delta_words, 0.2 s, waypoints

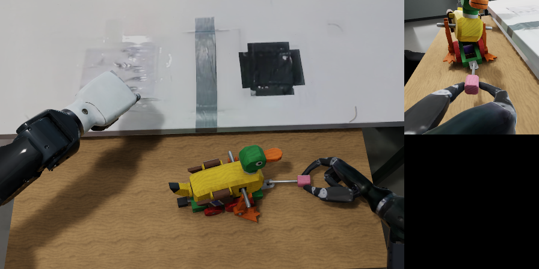R 225 910 308, -91 41 -5, 0 11 99, 21, tips 0 104 169, 1 144 186, -13 98 116, -31 103 119, -51 105 116. L -160 788 416, 18 96 19, 73 -26 63, 34, tips 37 89 175, 37 141 185, 37 94 119, 53 96 115, 70 102 112. Camera 905, 0 91 42, 100 0 0

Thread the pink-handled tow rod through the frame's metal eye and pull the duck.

R right 16 down 1 tipnear 1 cw 1 close 21t500500500i500500500 L right 0 open 5t500500500i500500500m500500500l500500500
